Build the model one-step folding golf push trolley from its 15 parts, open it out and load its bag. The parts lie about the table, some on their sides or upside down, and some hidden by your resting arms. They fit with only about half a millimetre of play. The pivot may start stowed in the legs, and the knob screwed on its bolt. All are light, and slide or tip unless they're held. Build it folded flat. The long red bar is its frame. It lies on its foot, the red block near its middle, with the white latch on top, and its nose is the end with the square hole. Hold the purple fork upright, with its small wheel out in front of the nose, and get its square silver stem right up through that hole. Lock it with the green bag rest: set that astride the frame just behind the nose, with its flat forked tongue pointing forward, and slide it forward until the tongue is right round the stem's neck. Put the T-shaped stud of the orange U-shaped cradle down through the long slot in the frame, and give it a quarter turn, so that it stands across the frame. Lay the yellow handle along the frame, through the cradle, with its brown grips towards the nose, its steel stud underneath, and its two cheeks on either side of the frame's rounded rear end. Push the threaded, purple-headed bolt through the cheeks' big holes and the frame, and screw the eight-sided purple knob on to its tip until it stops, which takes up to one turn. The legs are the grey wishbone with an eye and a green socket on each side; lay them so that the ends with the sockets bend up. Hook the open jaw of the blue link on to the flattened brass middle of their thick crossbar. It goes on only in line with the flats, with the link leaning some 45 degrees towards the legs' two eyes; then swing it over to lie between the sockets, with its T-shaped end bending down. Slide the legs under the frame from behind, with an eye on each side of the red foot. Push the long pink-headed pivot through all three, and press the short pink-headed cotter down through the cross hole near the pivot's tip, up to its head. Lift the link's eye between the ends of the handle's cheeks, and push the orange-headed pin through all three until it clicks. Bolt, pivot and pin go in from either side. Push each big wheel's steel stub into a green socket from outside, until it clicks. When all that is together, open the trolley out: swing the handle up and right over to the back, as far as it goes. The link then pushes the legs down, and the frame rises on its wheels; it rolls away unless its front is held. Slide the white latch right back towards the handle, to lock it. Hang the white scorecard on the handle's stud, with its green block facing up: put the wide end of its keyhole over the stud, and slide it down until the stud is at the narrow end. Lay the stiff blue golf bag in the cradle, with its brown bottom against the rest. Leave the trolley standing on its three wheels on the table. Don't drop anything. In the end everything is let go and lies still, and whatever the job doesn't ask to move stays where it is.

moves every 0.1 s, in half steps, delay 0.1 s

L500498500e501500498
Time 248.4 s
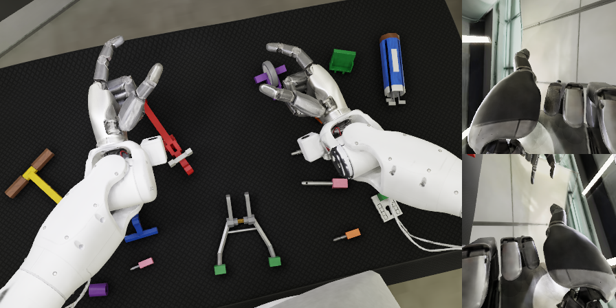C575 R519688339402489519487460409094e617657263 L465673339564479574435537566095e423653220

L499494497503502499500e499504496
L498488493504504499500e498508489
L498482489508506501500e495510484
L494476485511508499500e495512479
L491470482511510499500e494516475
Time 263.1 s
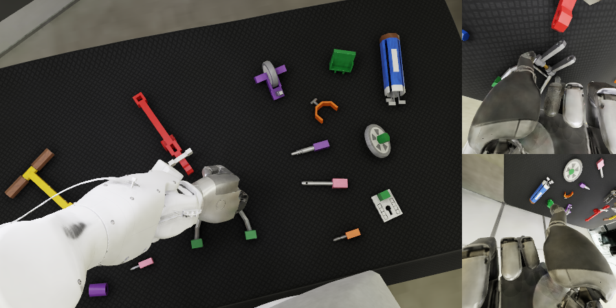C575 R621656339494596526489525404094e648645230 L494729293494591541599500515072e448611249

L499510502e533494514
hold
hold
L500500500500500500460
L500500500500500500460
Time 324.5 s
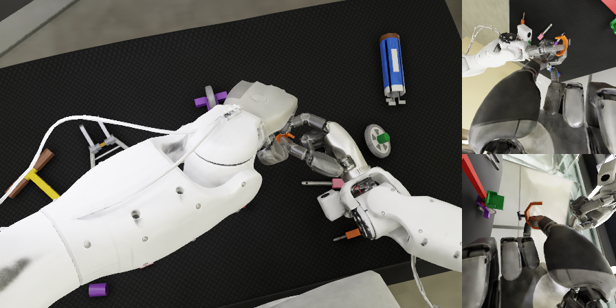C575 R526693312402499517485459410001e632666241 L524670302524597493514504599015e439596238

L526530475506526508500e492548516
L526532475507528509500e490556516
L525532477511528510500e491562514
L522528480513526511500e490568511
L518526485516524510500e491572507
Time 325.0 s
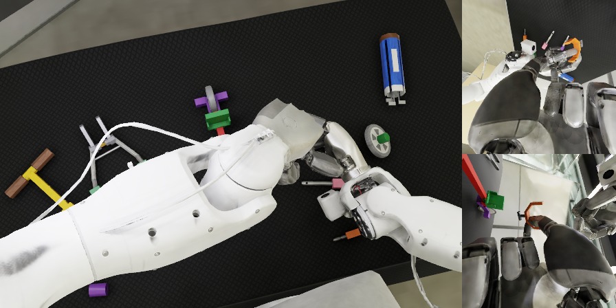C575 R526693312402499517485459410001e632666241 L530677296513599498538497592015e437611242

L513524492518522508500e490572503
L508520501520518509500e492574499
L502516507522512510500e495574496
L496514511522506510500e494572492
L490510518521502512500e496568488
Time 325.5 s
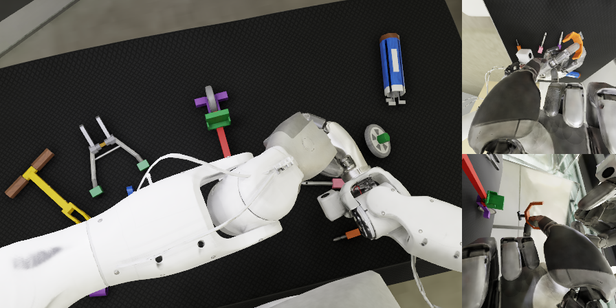C575 R526693312402499517485459410001e632666241 L532682297505598517552483584015e435630242

L483506519519500511500e496562486
L481506519518498508500e496556482
L476506519516494508500e498550482
L477504517514492507500e500542483
L478502516513494506500e499534485
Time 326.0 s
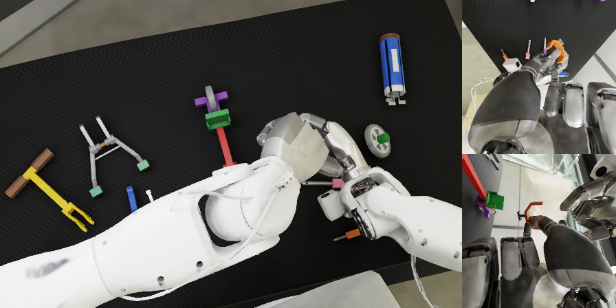C575 R526693312402499517485459410001e632666241 L527683302496594534551473582015e434644238

L482502511509494505500e499524489
L489502507e500514494
L497500503e501506498
hold
hold
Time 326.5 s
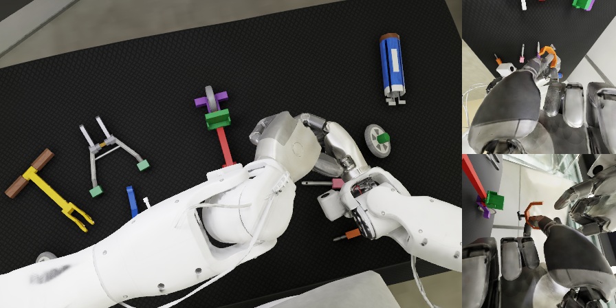C575 R526693312402499517485459410001e632666241 L524683304493593537550471582015e434648236

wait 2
L497504501501500503540
L497508503501502503540
L499508504502502501527
L499506502502502501512
L499508502500502500505
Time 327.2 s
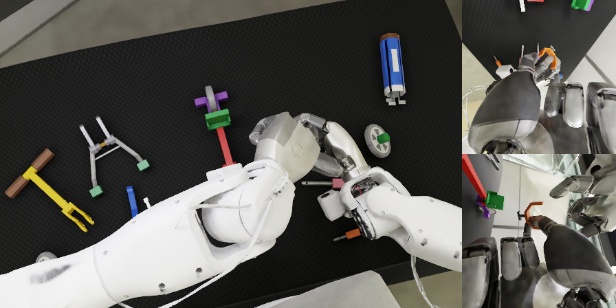C575 R526693312402499517485459410001e632666241 L524685304492592538551471581062e434648236

L499508504500502500500
L499508504502502501500e496482505
L499508502502504501500e496480505
L499504502
L499504502
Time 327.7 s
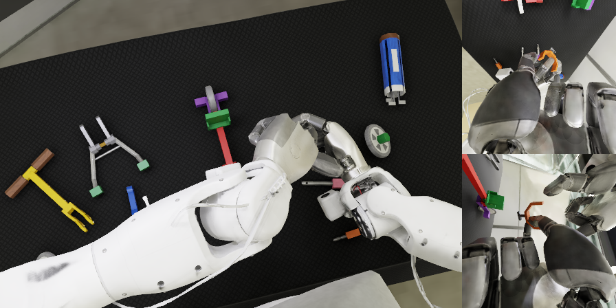C575 R526693312402499517485459410001e632666241 L524687305493592539553470579063e434646237

L499504504
L499506504
L499508502
L501508503
L501504503e500488506
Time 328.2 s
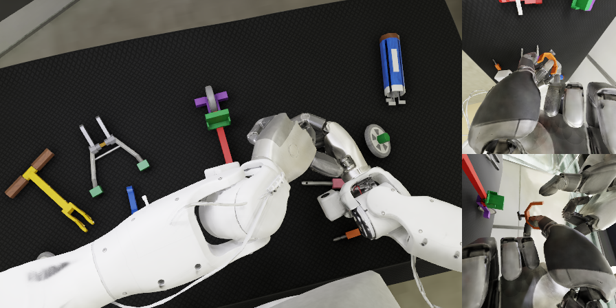C575 R526693312402499517485459410001e632666241 L523688305493592539553470579063e434646237

L500504500e500486506
L499504504
L499506504
L501506503
L501506503
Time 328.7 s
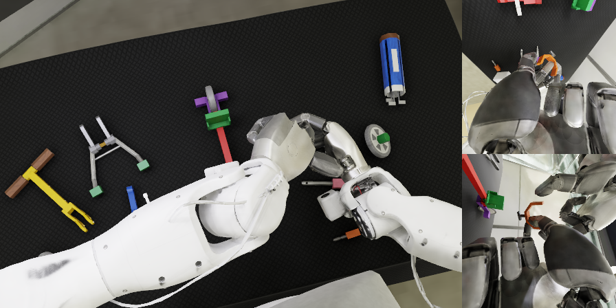C575 R526693312402499517485459410001e632666241 L523690306493592539553470579063e434645237

hold
hold
hold
L500500500500500500460
L500500500500500500460
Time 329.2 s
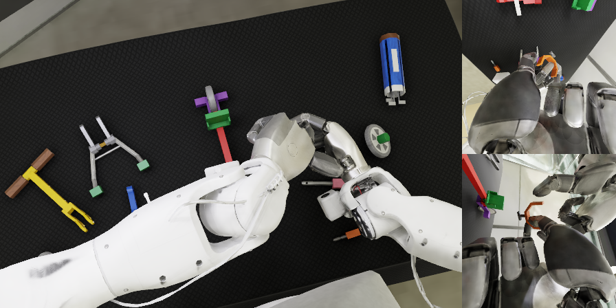C575 R526693312402499517485459410001e632666241 L523690306493592539553470579047e434645237

L500500500500500500460
L500500500500500500460
L500500500500500500460
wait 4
R500500500500500500514
R500500500500500500510
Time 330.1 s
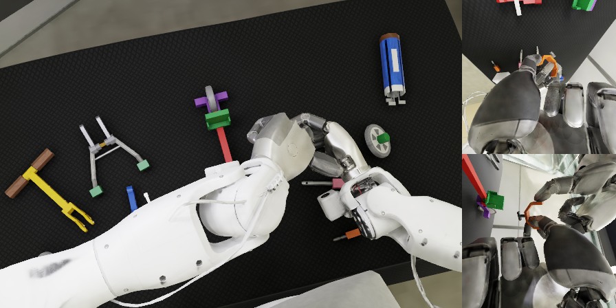C575 R526693312402499517485459410003e632666241 L523690306493592539553470579047e434645237

R500500500500500500505
hold
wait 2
R507500498
R511500498
R513500498
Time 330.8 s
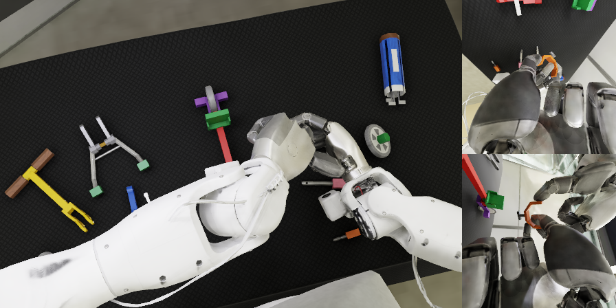C575 R527693312402499517485459410009e633665241 L523690306493592539553470579047e434645237

R511500498
R511500498
R509500499
R506500500
R507500498
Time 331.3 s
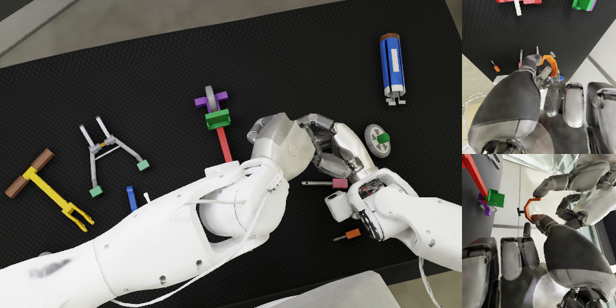C575 R529693312402499517485459410009e634664240 L523690306493592539553470579047e434645237

R507500498
R507502498
R507502498
R507500498
R506500500
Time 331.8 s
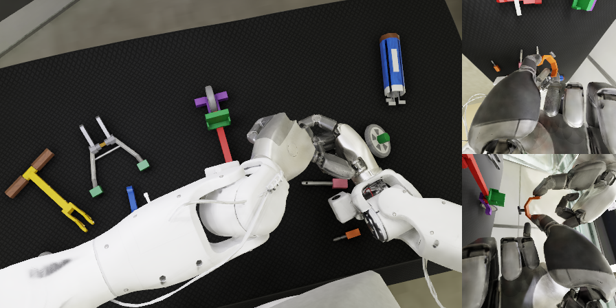C575 R531693311402499517485459410009e635663239 L523690306493592539553470579047e434645237

R506500500
R509500499
R509500499
R507500498
R504500499
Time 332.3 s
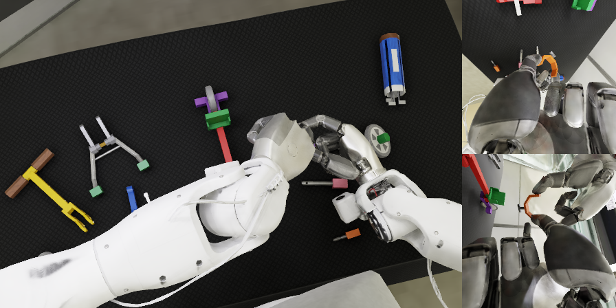C575 R533693311402499517485459410009e636662239 L523690306493592539553470579047e434646237

hold
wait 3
L501500498499496497490e501512496
L498500495493488489490e501538484
L486500493489480483490e501564466
L471504492485474482490e503576454
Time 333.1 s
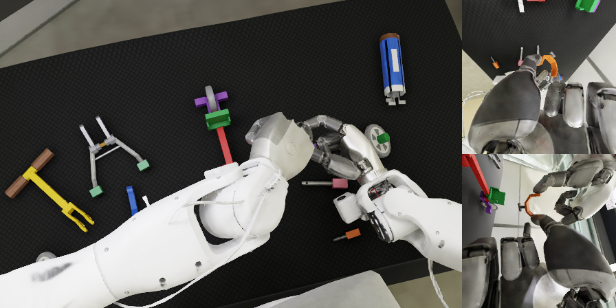C575 R533693311402499517485459410009e637662238 L522690305496594535544470585047e434651234

L465510492484474484490e503568454
L471512492489480490490e503544467
L486506497495492496490e501518485
hold
hold
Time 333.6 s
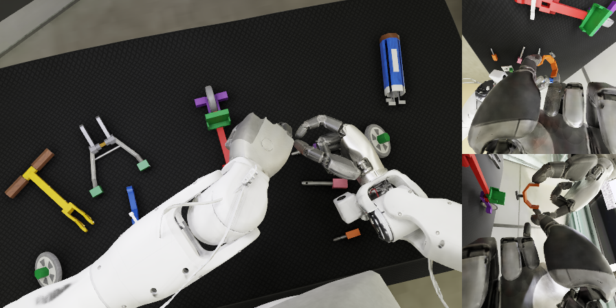C575 R533693311402499517485459410009e637662238 L517691304500596527531474592047e435662227

hold
hold
hold
hold
L501502498499496497490e504508495
L503504499495490490490e513528486
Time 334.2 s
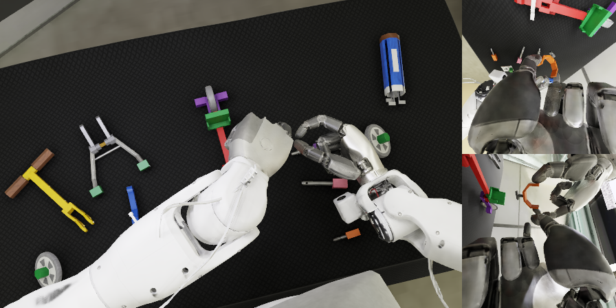C575 R533693311402499517485459410009e637662238 L517691304500596527529474592047e436665225

L501510496490484480490e525552471
L493520496486474474490e533568454
L477532492482466473490e542574440
L462546487478462473490e546572427
L450558481475460474490e546564423
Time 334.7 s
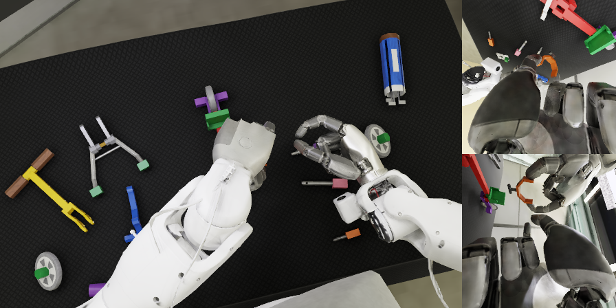C575 R533693311402499517485459410009e637662238 L512698303517597516498485599047e444679214

L443564474477464480490e541550425
L450558472479470487490e534536438
L469536481486482493490e521520463
L490514492495494496490e507506486
hold
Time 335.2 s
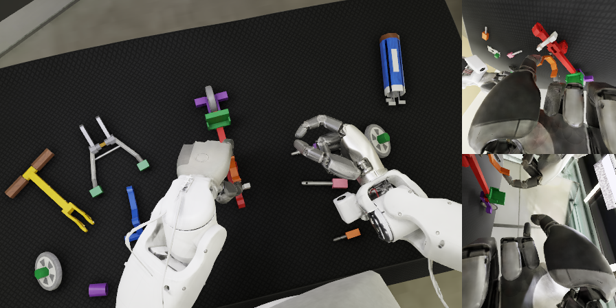C575 R533693311402499517485459410009e637662238 L502709298525597506475500597047e451688201

hold
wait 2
L501502498
L501506498
L500508500
L498508499
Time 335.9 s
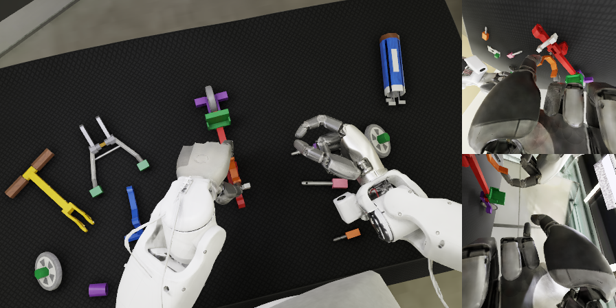C575 R533693311402499517485459410009e637662238 L502710298526596506475501597047e451688200

L498506499
L500504500
hold
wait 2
L500504500
L500506500498502499490
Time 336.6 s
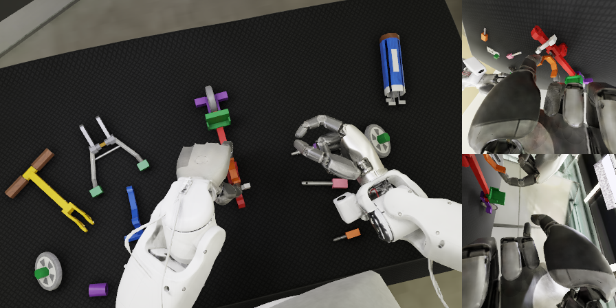C575 R533693311402499517485459410009e637662238 L502711298526596506475500597047e451688200

L498506499
L498504499
L500506500
L500508500
L500506500
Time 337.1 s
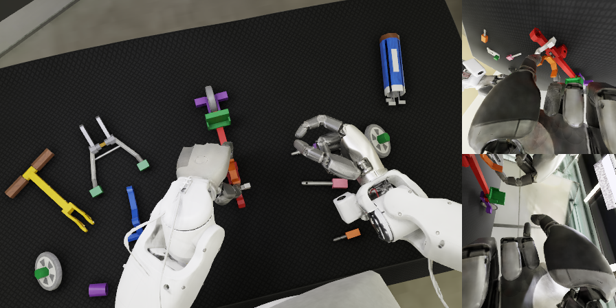C575 R533693311402499517485459410009e637662238 L501713298526596505476501597047e451688200

L500506500
L500508500
L500506500
L500506500
L500506500e489496502
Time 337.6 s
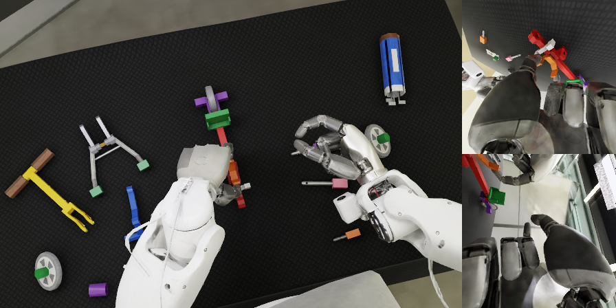C575 R533693311402499517485459410009e637662238 L502714298526596505476501597047e450688199

L500506500e489494502
L498506499
L498506499
L500506500
hold
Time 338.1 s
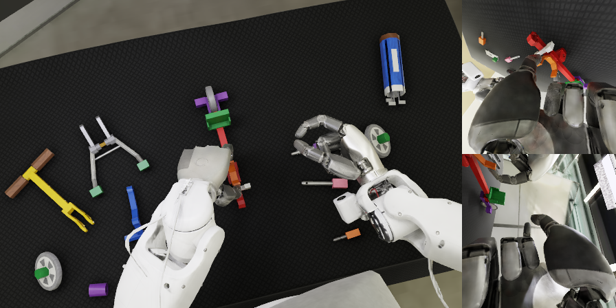C575 R533693311402499517485459410009e637662238 L501716298526596505476501597047e449687200

hold
hold
hold
L500502500500514500490
L500502500500530500490
L497500501500534500490
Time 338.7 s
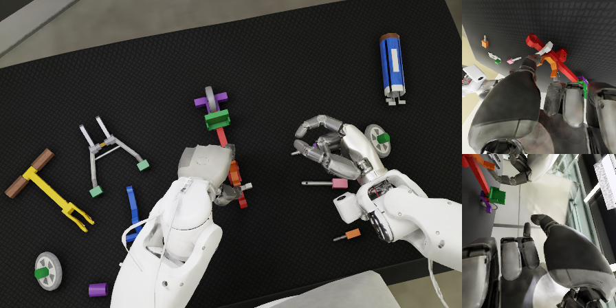C575 R533693311402499517485459410009e637662238 L502716298527596502487501599047e445685202

L495500502500532500490
L495500502502532501490e452458534
L497500503501532503490e453454537
L494500504499532502490
L496500505500532500490
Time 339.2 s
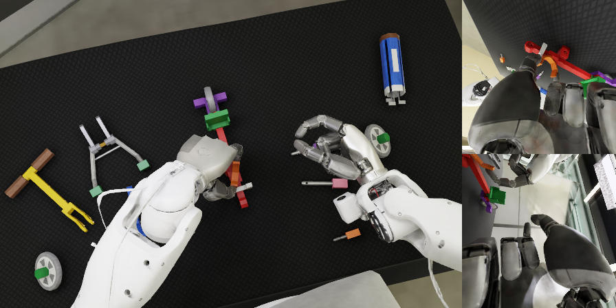C575 R533693311402499517485459410009e637662238 L502716299526596494519501598047e435675210

L497500503500532500490
L497500503499534502490
L499500504501534503490e484456541
L499500504502532501490e483452543
L496500505500532500490
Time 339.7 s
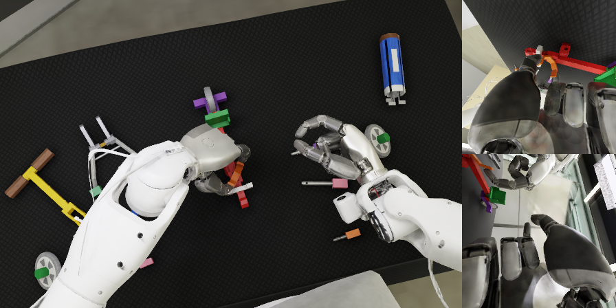C575 R533693311402499517485459410009e637662238 L502716299523596487549500587047e432666220

L496500505499532502490
L499500504501532503490
L501500503500532500490e505458542
L501500503500534500490e497410564
L499500504501534503490
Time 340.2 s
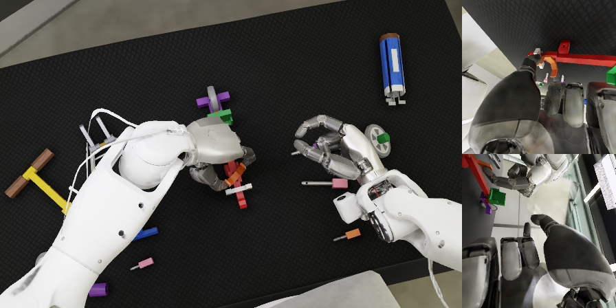C575 R533693311402499517485459410009e637662238 L503716300519596480574500567047e433655230

L494500506501518503490
L489500507501504503490e505460521
L492500504e499502497
L498502499
hold
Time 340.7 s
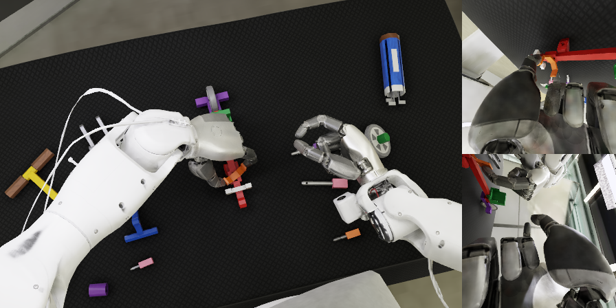C575 R533693311402499517485459410009e637662238 L502716300517596479579500562047e434640239

hold
L499502497499500502516
L499502497499500502516
L498502499499500502514
hold
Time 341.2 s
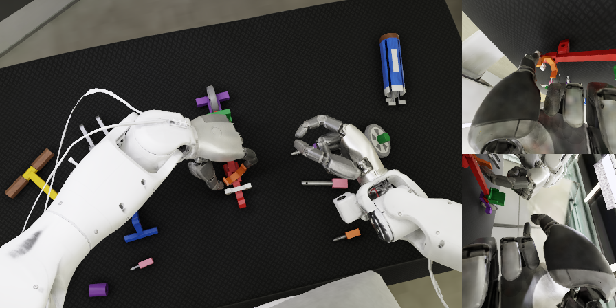C575 R533693311402499517485459410009e637662238 L501716300516596479579501562058e434640239

hold
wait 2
L499488504
L498476506
L499484504
L497484503
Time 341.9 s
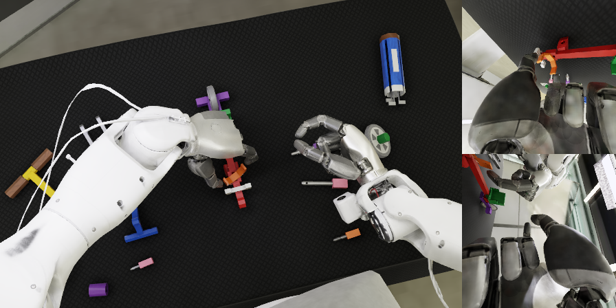C575 R533693311402499517485459410009e637662238 L501713301515596479579501562058e434637240

L497476503
L496482505
L497494501
hold
hold
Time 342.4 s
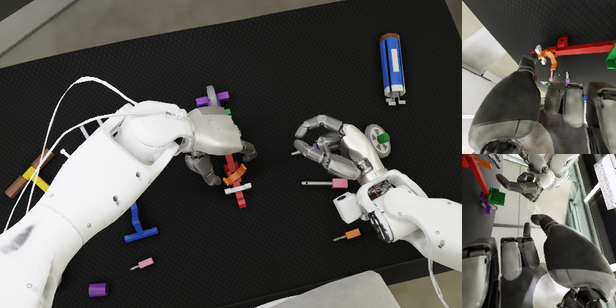C575 R533693311402499517485459410009e637662238 L501710301515596479579501562058e433633240

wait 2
L504496501504500501500e496496499
L512484502513498511500e489480494
L516466501526496522500e482464490
L517452500536494525500e477454486
L517446500539494522500e478454484
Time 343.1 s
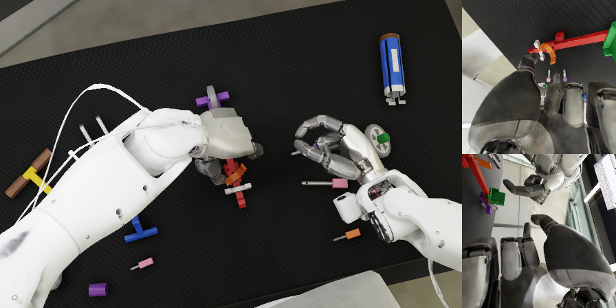C575 R533693311402499517485459410009e637662238 L504703301503600497577500564058e431628239

L513448498537496517500e482462483
L507462498524498510500e489476490
L501484498509500505500e495492496
hold
hold
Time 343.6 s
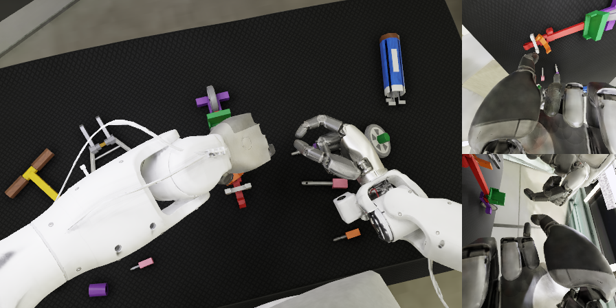C575 R533693311402499517485459410009e637662238 L506696301494599515576495565058e428622236

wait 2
L501522503506498502500e503510503
L509562503516498503500e509528510
L521586495524500504500e515542512
L520568490519500500500e512534508
L511528493507502498500e505514504
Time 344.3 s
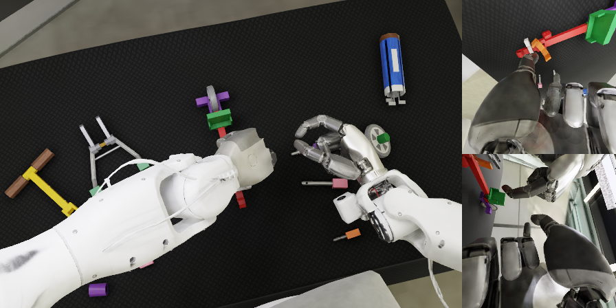C575 R533693311402499517485459410009e637662238 L509710300492596528576487564058e430627238

L503504499
hold
hold
hold
L499504502498500499460
L499510504498500499460
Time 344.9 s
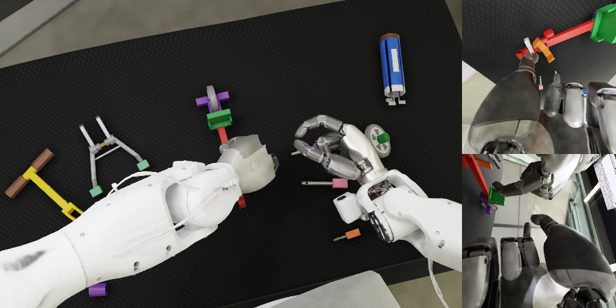C575 R533693311402499517485459410009e637662238 L509711301492596529576487564035e430629238

L499512502498500499484
L500510500
L499508502497502501500
L499506502
L500506500
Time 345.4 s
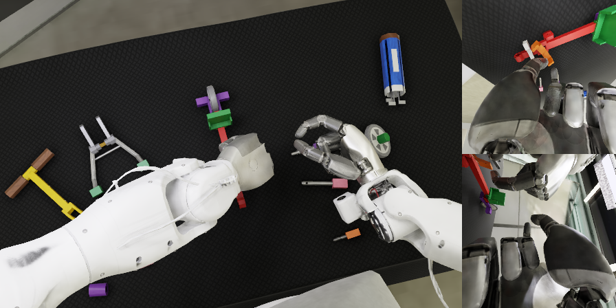C575 R533693311402499517485459410009e637662238 L509713301492596527577488563016e431630239

L500508500
L500508500
L499506502
L499506502
L500506500
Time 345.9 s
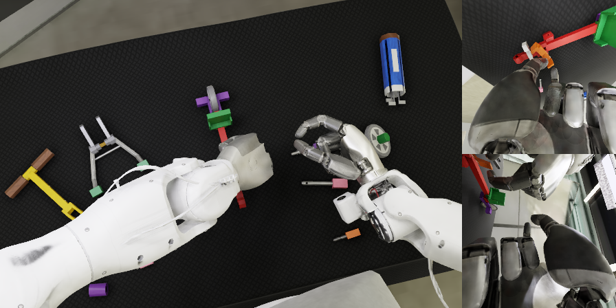C575 R533693311402499517485459410009e637662238 L509715302492596527576488563016e432630239

L500506500
L499506502
L499508502
L499508502
L499508502
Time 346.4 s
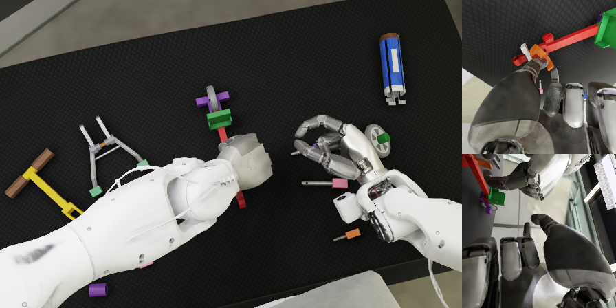C575 R533693311402499517485459410009e637662238 L509716302492596527576488563016e432631240

L500506500
Le504492506
Le505490504
L502498501500500500485
L500500500500498500485
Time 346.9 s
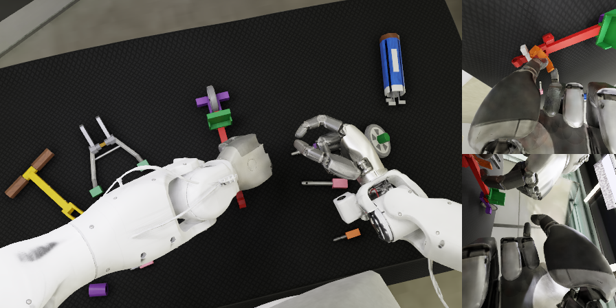C575 R533693311402499517485459410009e637662238 L509717302492596527577488563002e433630240

hold
hold
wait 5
L503500499497514501500
L504502495497528501500
L503502497499520502500
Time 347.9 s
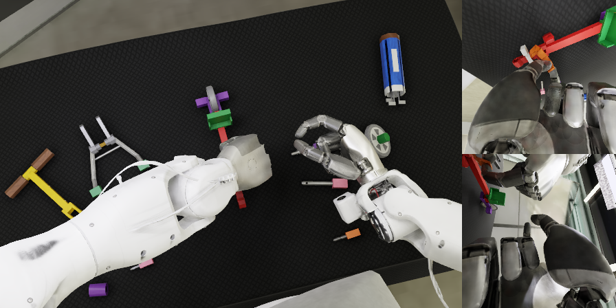C575 R533693311402499517485459410009e637662238 L509717302494596527582489556002e433630241

L501500496499522502500
L502500494500532500500
L501500496500520500500
L501500496500520500500e513482511
L502500494500532500500e518478515
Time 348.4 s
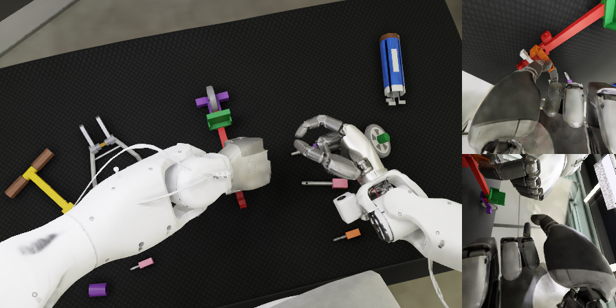C575 R533693311402499517485459410009e637662238 L509717301500596527592490537002e435628242

L501500496500520500500
hold
hold
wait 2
L500500500500500500514
L500500500500500500510
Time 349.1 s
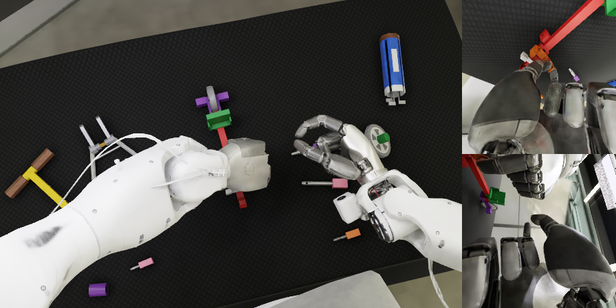C575 R533693311402499517485459410009e637662238 L510717300502596527595490529004e437626243

hold
hold
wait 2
L499488496
L500478494
L499474496
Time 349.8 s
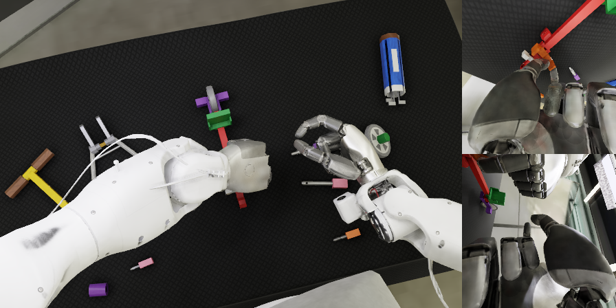C575 R533693311402499517485459410009e637662238 L510715299502596527595490529009e436624243

L498474493
L498472493e497470497
L500472494e501468498
L501484498
hold
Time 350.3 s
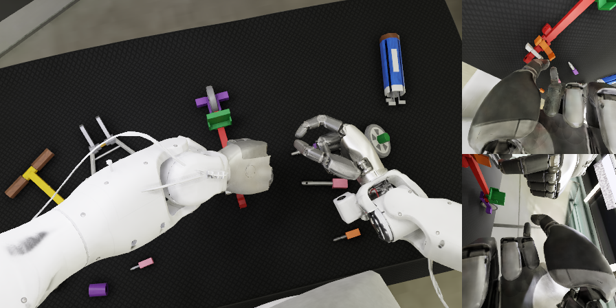C575 R533693311402499517485459410009e637662238 L509709298502596527595490529009e435619242

hold
hold
R499500497e500498500
R495498496503496497500e500500500
R490496492506490494500e500500500
R484500486510484491500e500500500
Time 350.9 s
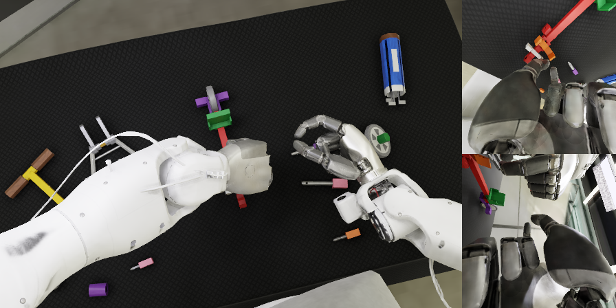C575 R532693310401500514487461409009e637662238 L509709298502596527595490529009e435619242

R481500483513482487500e497502501
R481502481514480484500e497502501
R480510478515476480500e497502501
R482518479517476474500e497504501
R488524481519476470500e497504501
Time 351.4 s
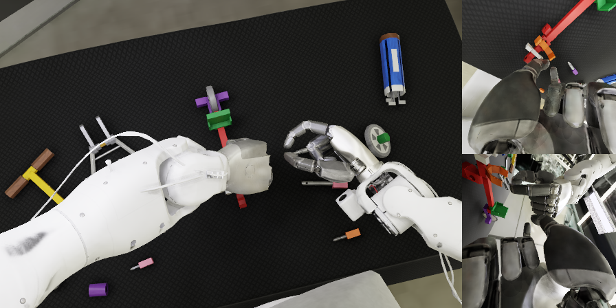C575 R527695305402518494501476403009e636662239 L509709298502596527595490529009e435619242

R494532481518476466500e497502501
R501540485519478462500e497502501
R511548493521480458500e497504501
R520552503520482454500e497504501
R528552510520486454500e497504501
